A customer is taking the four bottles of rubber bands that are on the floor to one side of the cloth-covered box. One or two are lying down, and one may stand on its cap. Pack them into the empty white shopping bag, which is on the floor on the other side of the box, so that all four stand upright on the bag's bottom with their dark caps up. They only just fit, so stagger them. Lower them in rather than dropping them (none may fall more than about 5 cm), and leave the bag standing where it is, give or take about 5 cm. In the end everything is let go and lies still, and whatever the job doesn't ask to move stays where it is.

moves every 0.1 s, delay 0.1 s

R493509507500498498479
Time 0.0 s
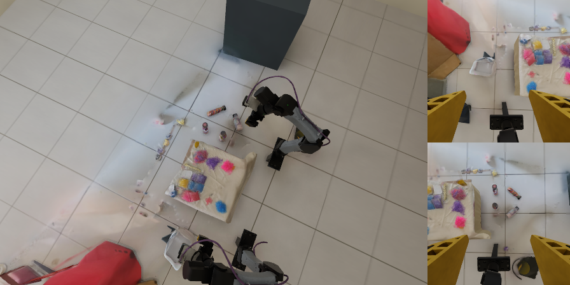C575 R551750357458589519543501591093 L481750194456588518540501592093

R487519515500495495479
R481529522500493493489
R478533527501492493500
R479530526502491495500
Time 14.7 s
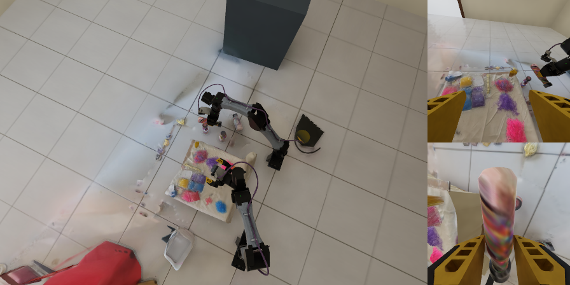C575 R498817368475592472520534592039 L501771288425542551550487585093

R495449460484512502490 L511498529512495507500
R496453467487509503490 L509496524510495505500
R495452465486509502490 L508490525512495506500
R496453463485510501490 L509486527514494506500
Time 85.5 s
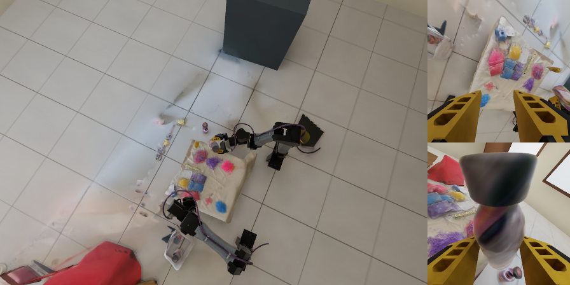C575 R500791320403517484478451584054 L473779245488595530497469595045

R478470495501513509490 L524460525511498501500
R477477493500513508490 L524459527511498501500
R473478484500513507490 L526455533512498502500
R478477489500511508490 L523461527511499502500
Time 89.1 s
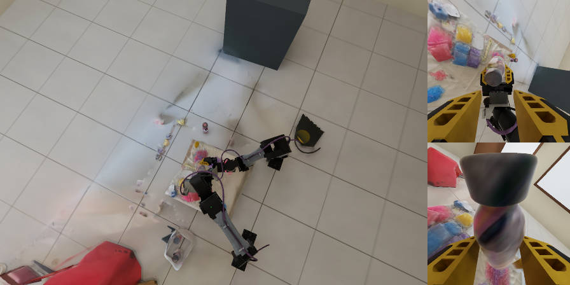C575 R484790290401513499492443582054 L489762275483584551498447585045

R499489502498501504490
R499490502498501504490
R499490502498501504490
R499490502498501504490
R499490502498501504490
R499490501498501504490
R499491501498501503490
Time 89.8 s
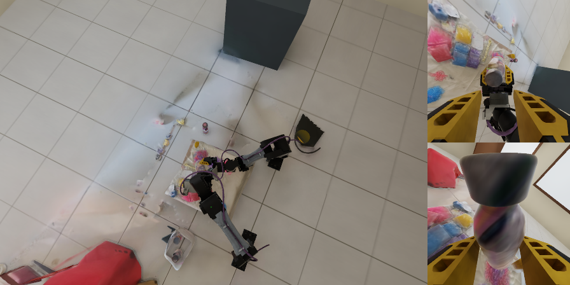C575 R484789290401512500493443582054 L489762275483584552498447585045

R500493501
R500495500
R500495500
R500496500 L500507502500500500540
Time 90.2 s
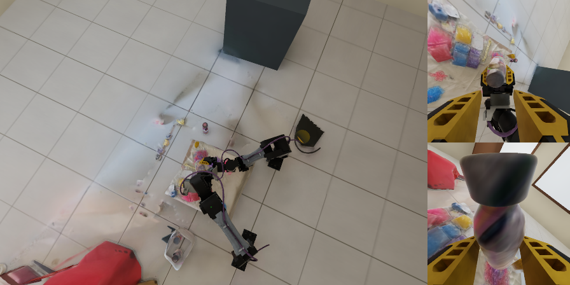C575 R484788291401511501494444582054 L489762275483584552498447585045

R500497500 L499514505500501500540
R500497500 L499523507500501500528
R500497500 L499530507499500499509
R500498500 L500526506499500499505
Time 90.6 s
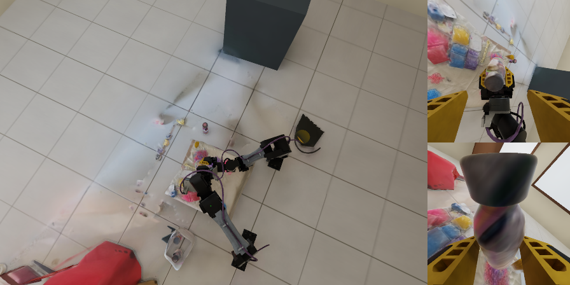C575 R484788291401510501495444583054 L488764277482583553498446584090

L499520507
L498518507
L499520505
L499522504497500498500
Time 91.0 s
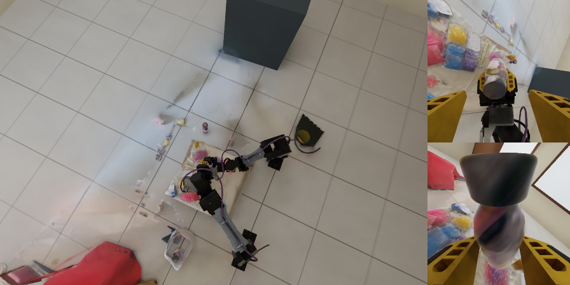C575 R484788291401510501495444583054 L488768279481582554499445583093

L500522503497500498500
L500523503497500498500
L500522503497500498500
L501520502497500498500
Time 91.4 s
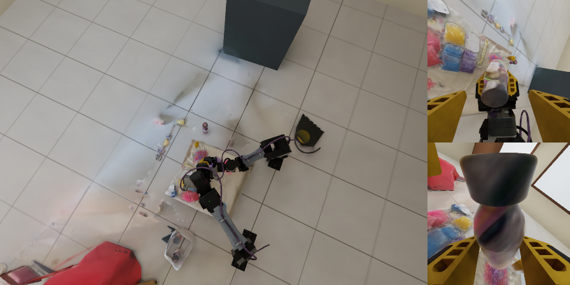C575 R484787291400509501495444583054 L487770281481582554499445583093

L501519500497500498500
L502516498497500498500
L502515497497500498500
L502514497497500498500
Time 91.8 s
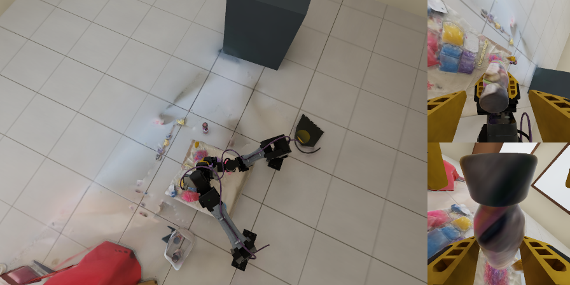C575 R484787291400509501495444583054 L487772282481582554499445583093

L502515497497500498500
L502515497497500498500
L503515497497500498500
L503514496496500498500
L503514496496500498500
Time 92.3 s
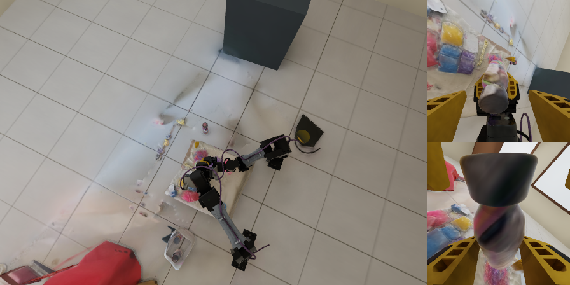C575 R484787291400509501495444583054 L486772282481582554499444583093

L503514496496500498500
L503514496497501498500
L503514496497501498500
L503514496497501498500
L503513496497501498500
L503513496497500498500
L503510497497500498500
L502508498
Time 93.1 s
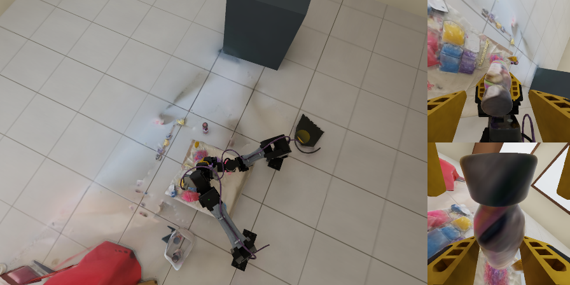C575 R484787291400509501495444583054 L487773282481582554498445584093

L502508498
L502508498
L502508498
L502508498
L502508498
L502507498
L502507497
L502505497
L502505497
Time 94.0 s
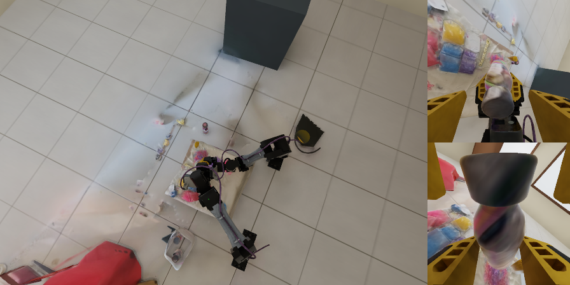C575 R484787291400509501495444583054 L487774282482583553498446584093

L502504497
L502504497
L502504497499501499460
L502504497499501499460
L501502498499500499460
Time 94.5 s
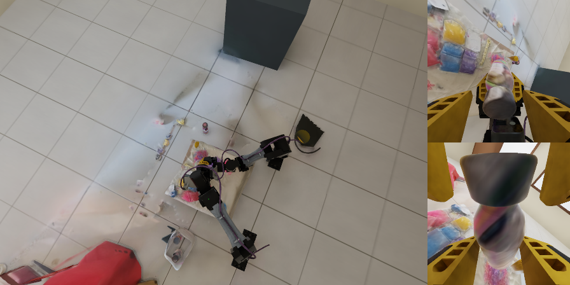C575 R484787291400509501495444583054 L487775281482583552498446584064

L501500499500500499460
L501500498499500499460
L501501497499500499462
L501501497499500499462
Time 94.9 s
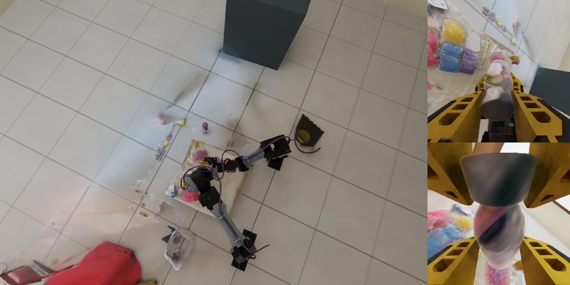C575 R484788290400510500495444583054 L487775282482583553498446584039

L501501497499500499462
L501501497
L501501497
L501501497
L501501497
L501501497
L501501497
L501501497
L501501498
L502500498
L502501498
L502501498
L502500498
L502501498
L502501498
L502501498
L502501498
L502501498
L502501498
L502501498
L502500499
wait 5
R500499500500500500539
R500499500500500500539
R500499500500500500531
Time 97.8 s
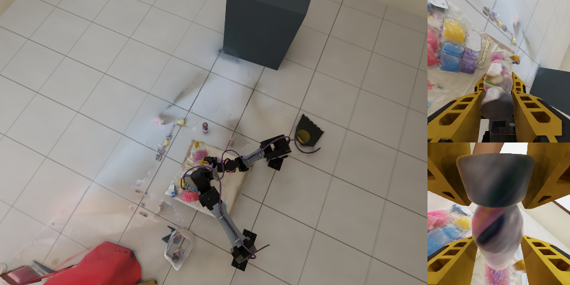C575 R484788290400509500495444583075 L488776281483584551498448585039

R500501500 L496495505503500502490
L495494507504500503490
L495494507504500502490
L496494507504500502490
L496494507504500502490
L496494507504500503490
R512501500 L496494507504500503490
R524500501 L495494507504500503490
R533502513500500497500 L484493503503501503490
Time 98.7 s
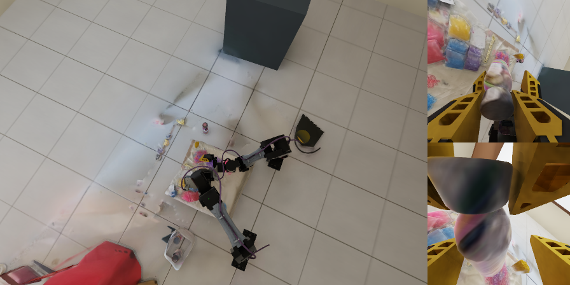C575 R485787290400509500495444583092 L489777279484586549497450586039

R535501522499500497500 L473491499503501503490
R525501520 L474491500503501503490
R516506527497499497500 L473491489501503504490
R510511532496498495500 L479492481499506505490
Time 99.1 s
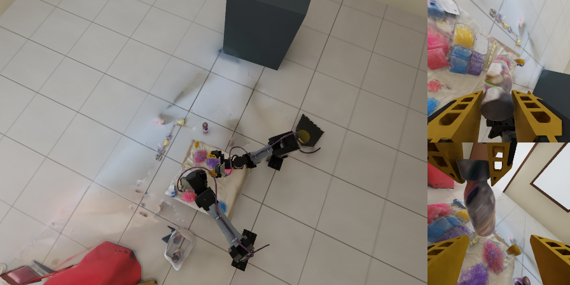C575 R494787296401511502496445583092 L483777277483586548495451587039

R509513536495497494500 L480491477499507505490
R508512535494496494500 L480490470498507506490
R508514531494495493500 L482489466497508507490
R508518531494494492500 L485488462497509507490
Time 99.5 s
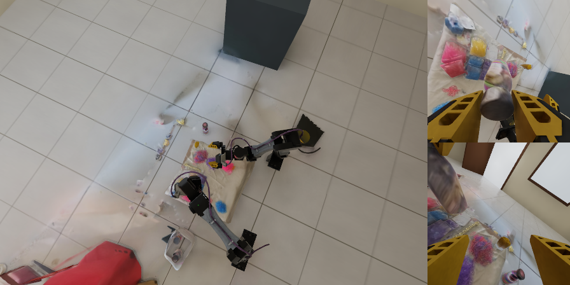C575 R496787311401512505498449586092 L476779268482589543498456590039

R508518517495494492500 L493486472499509506490
R508518517495494493500 L494483470499509507490
R508517520494495493500 L494482468499509507490
R508517528494495493500 L492484461498509508490
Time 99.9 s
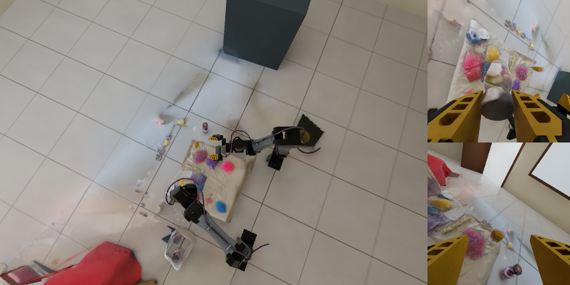C575 R497788321401515504497453588092 L471780258482591538503462593039

R507516522495496493500 L494485469499507507490
R507517518494495493500 L494486469499508507490
R506518519494495493500 L494487467498508507490
R506518526493495493500 L493488460496509507490
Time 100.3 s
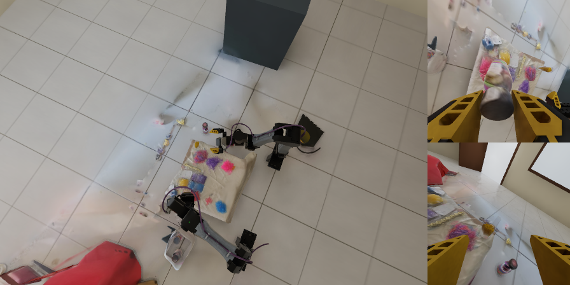C575 R498790331402517505497457590092 L467779247481592534508467594039

R505517521494496493500 L494487469498507507490
R503521518493495493500 L494488468497507507490
R501524519493494492500 L495490466496508507490
R501528526492493491500 L493492458495508507490
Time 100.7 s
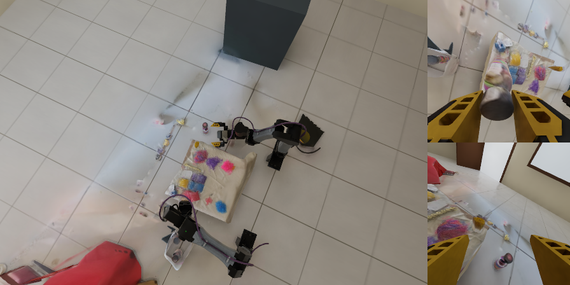C575 R500791341402520505497461592092 L464780236481594530512472595039

R501525520493495492500 L495491466496506507490
R501529515492493492500 L495492466496507507490
R502533514491492491500 L495493465495508507490
R502538520490491490500 L493495459493508507490
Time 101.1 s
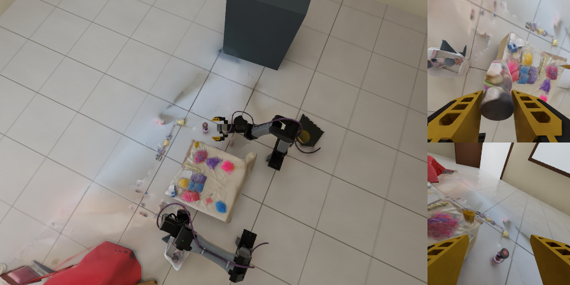C575 R500796351403523504496466594092 L462781225481595526516477596039

R504532516492494492500 L494494467495506507490
R503534511492492492500 L495495466494507507490
R503538509491491492500 L495496465494508507490
R502543515490490491500 L493498458493508507490
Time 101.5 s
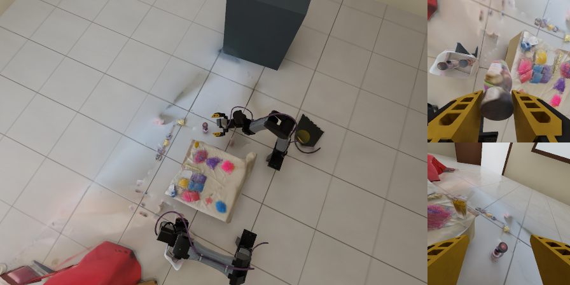C575 R501802359404527501493472596092 L459783214481596521520483597039

R505536512492493492500 L494495467494506506490
R505537508493492492500 L494497467494507506490
R505540506493491493500 L494498466493508506490
R505548511491490492500 L494502460492508505490
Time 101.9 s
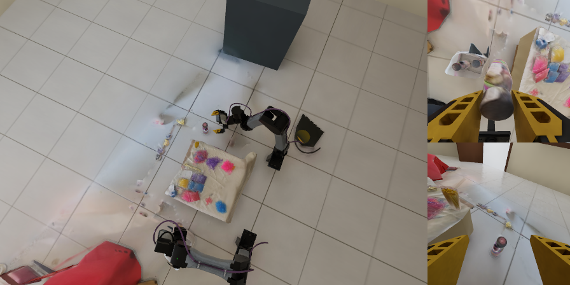C575 R501810366405531495488479597092 L457786202481597516525489596039

R507542507492492492500 L494500467494506505490
R509541505492492493500 L493502467493507506490
R508541502492491494500 L492505466492508506490
R508549506491491494500 L489508460491509506490
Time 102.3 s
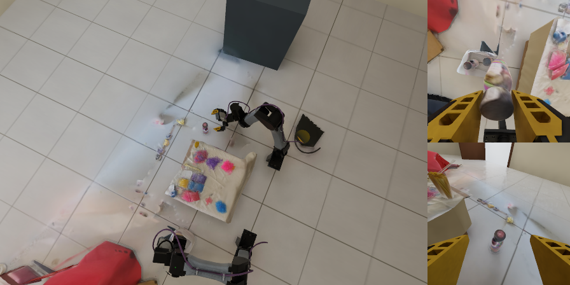C575 R502819372406534492486484598092 L457788192483598511527494596039

R510543503492493493500 L487503468493507507490
R511543501491492494500 L484506469493507507490
R511543500491491495500 L484512468493508506490
R511548502490492495500 L484518465493507505490
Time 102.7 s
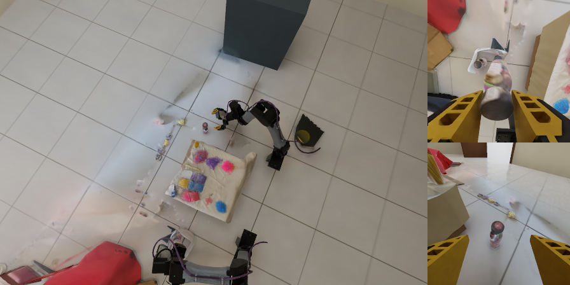C575 R503828377407536489483488598092 L455790182481598506532500595039

R513544498490493494500 L485517470493506504490
R513539494491493495500 L484520479495504503490
R511533492492492496500 L484520487496503504490
R511533493492493497500 L485521489497502504490
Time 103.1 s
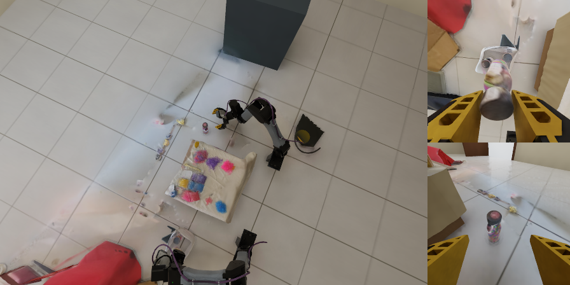C575 R504837380408538485481492598092 L453795174482598503535504594039

R513533492491494496500 L486520491498501503490
R513531490491494496500 L486516490498500504490
R511527489492494496500 L487513491498500504490
R510525489492494497500 L489512492498500504490
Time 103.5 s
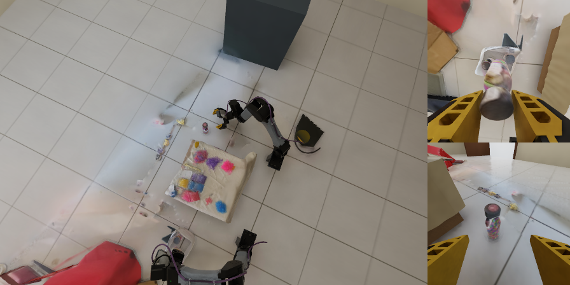C575 R505842382409538483480494598092 L452801173482598502535504594039

R511525489492494496500 L489511492498501503490
R512526489492494496500 L489512492498501503490
R512527489492495496500 L490512492498500503490
R511524488492495496500 L491509493498500503490
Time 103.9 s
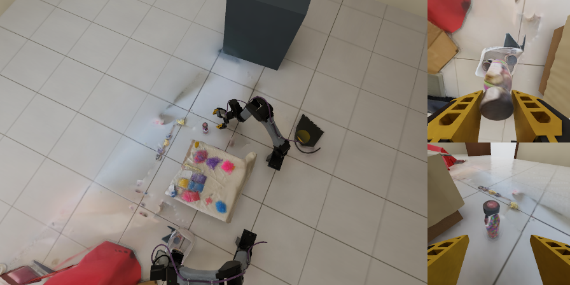C575 R505844383409538482479495598092 L451803172482598502535504594039

R511522486492495496500 L492507494498501503490
R510519486492495497500 L492505494498501503490
R509518487492495497500 L493504494498501503490
R509518487492495497500 L493504495498500503490
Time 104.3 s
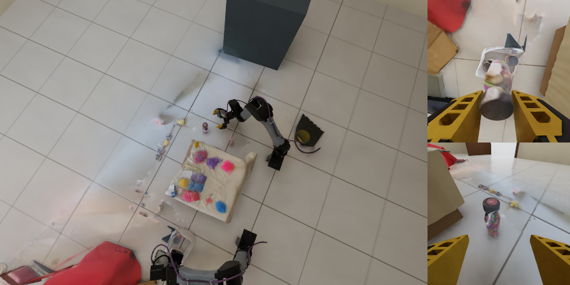C575 R506845383409538482478495597092 L450804171482598502535505594039

R510518487493496497500 L493504495498500503490
R510518486492496497500 L493504495498500503490
R510518486492496497500 L493504495499500503490
R511518486492496497500 L493504495499500503490
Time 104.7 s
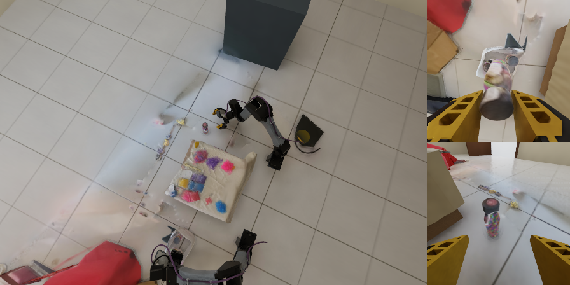C575 R506845383409538481478495597092 L450804171482598501535505594039

R511518486492496497500 L495504496
R511518486492496497500 L496504497
R510518486492496497500 L497503497
R510519486492496497500 L496503497
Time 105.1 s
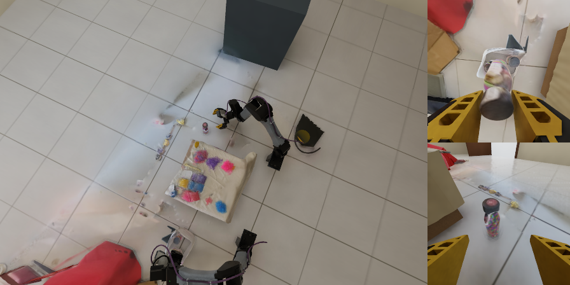C575 R506845383409538481477496597092 L449805171481598501534505594039

R509517488493496497500 L496503497
R508513490494497497500 L496503497
R507511491495497497500 L496503497
R507511491495497497500 L497503497
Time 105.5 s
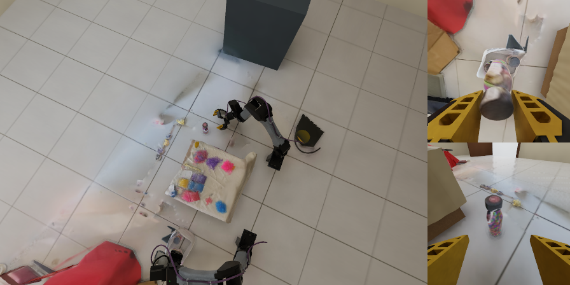C575 R506847382410538479477498597092 L449805171481598501534506594039

R507511491495497497500 L497503498
R506510491496497498500 L498502498
R506510492496497498500 L498501499
R506510492496497498500
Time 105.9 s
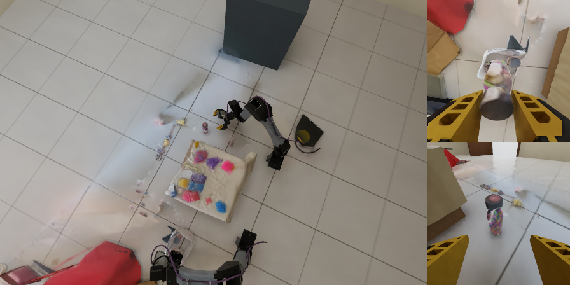C575 R507847382410538479477498597092 L449805170480598501534506594039

R506510492496497498500
R506510492496497498500
R506510492495497498500
R505509493496498498500
R505508494496498498500
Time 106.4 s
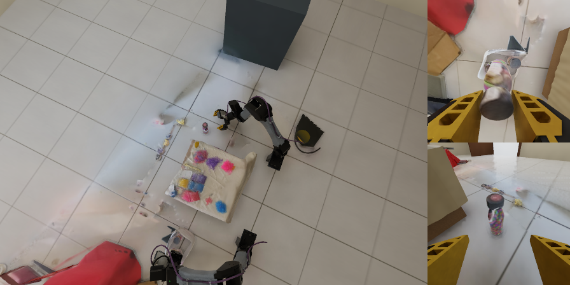C575 R507847381410538478476499597092 L448805170480598501534506594039

R504508494497498498500
R504508494497498498500
R504507494497498499500
R504507494497499499500
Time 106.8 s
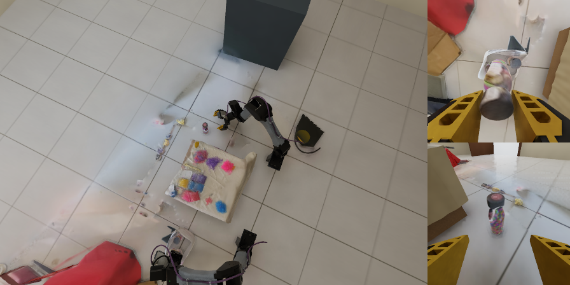C575 R507848381410539478476499597092 L448805170480598501535507594039

R502508494497499499500 L501502501500501499490
R500510493496499500500 L501505502
R499511493496499500500 L501508503500501497490
R496510493497498501500 L501509503500501497490
R494507494498498502500 L501509504500501497490
R493504495498499503500 L501506505
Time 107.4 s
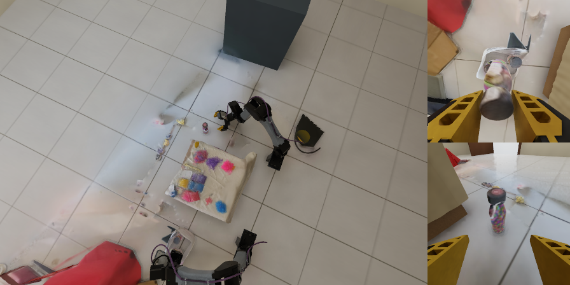C575 R507851381411539478476501597092 L449809170483599501535505594039

R493504493498499503500 L500506506500502498490
R492505492497498502500 L501507506
R491506491497498502500 L501508506500502497490
R492504493498498502500 L501506506
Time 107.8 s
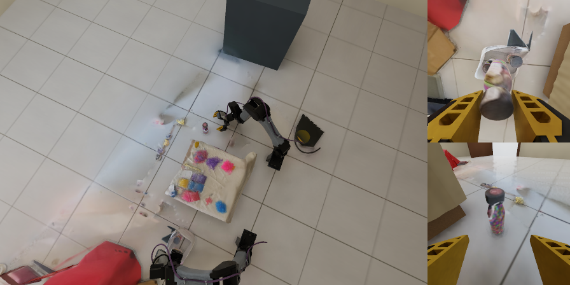C575 R506851381410537478477501597092 L449811170485599501535505593039

R493505492498498502500 L501506506500502497490
R493506492498498502500 L501506506500501497490
R492507492498498503500 L501507506500501497490
R492507491498498503500 L501506506
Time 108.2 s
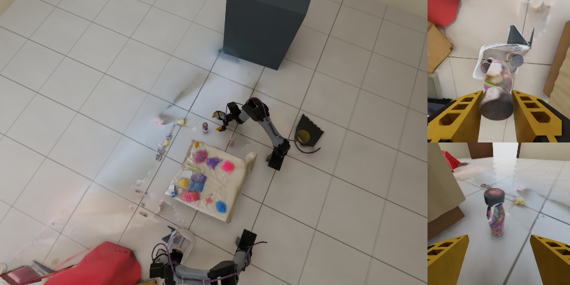C575 R504853381409535478476501597092 L450814170488599501535504593039

R492507491497498503500 L501505506501501498490
R492505492498498503500 L501506506501501497490
R491505492498498503500 L502508506501501496490
R491505492498498503500 L503509506501501496490
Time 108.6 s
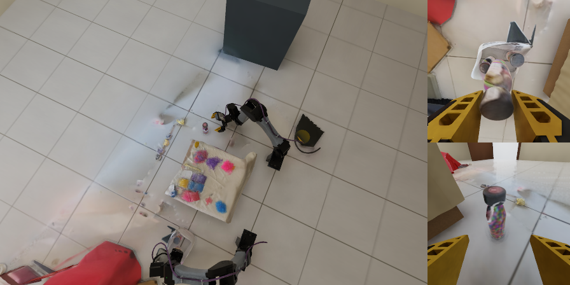C575 R503854380409534477476501597092 L450816170490600501536503593039

R492506491498498503500 L502506506501501497490
R492506491498499502500 L502504506
R492506491498499502500 L502505506501501497490
R491506492498499503500 L503507506501501497490
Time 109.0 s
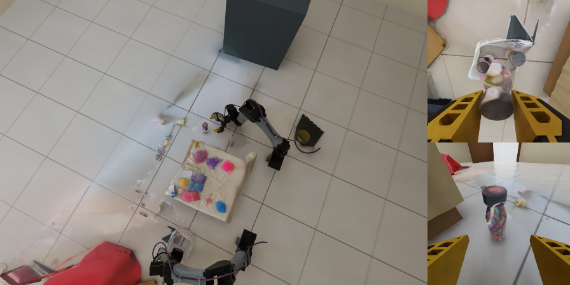C575 R501856379408532477476501597092 L451819170493600501536502593039

R491507493498499503500 L504509506501501496490
R491508494498499503500 L503508506501501496490
R492508493498499502500 L504508506501501496490
R491507493498499503500 L504508506501501496490
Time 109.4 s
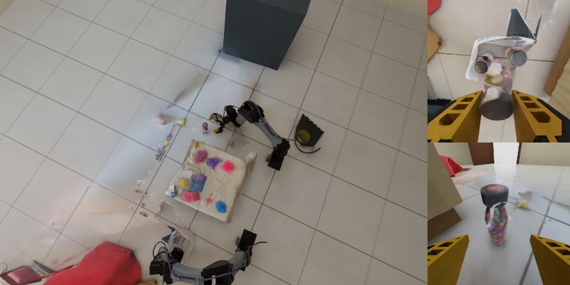C575 R498858378407529477476501597092 L451822170496600501536501593039

R491507492498499502500 L503507506501501496490
R492507493 L503506506501501497490
R492507493498499502500 L503506506
R492508494 L503505507
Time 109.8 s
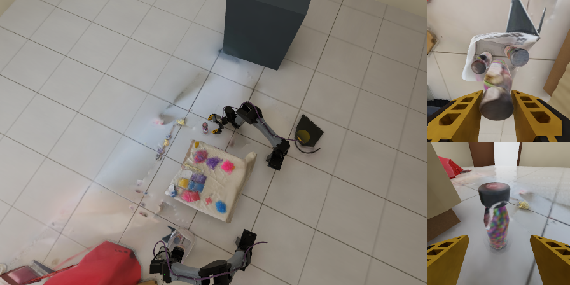C575 R496859378407527476475501597092 L452825170498600501536499593039

R492509493498500503500 L504507507
R493509492 L506509508
R492508493 L505509508
R491507494499500502500 L505509508
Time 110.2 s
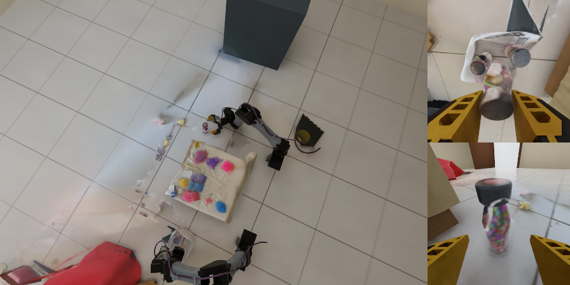C575 R494861377406525475475502597092 L452827170498600501536500593039

R491507495499500503500 L505509509
R492509495 L505509509
R493510494499501502500 L505510509
R492509494 L505510508
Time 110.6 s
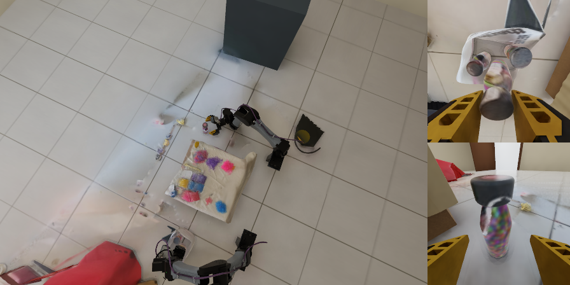C575 R492862376406523474474502597092 L453830171498600501536500593039

R491508495499501502500 L505510508
R491508496499501502500 L505509508
R493508497499502502500 L505508508
R496507497 L505508508
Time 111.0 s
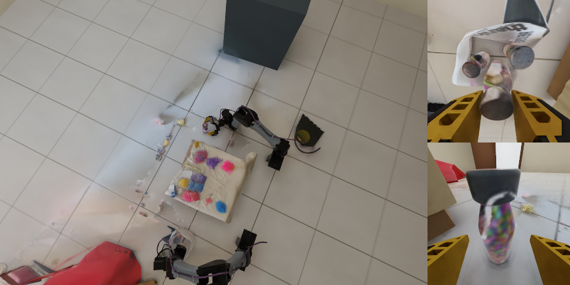C575 R490864376406520473473502596092 L454833171498600501537500593039

R497506497 L505508508
R497504498 L505509508500500498490
R498504499 L505509509
R498505498 L506510508
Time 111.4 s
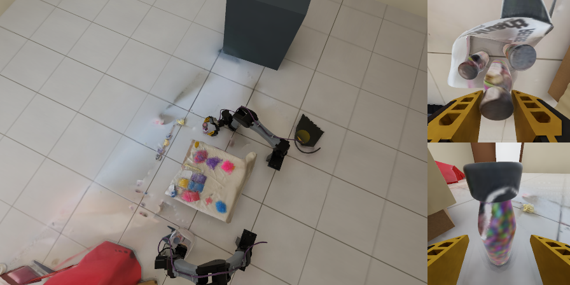C575 R489864375406519473473502596092 L455835172498600501537500593039

R498505498 L506509508
R498505498 L506509507
R498505498 L507509507
R498505498 L507510507
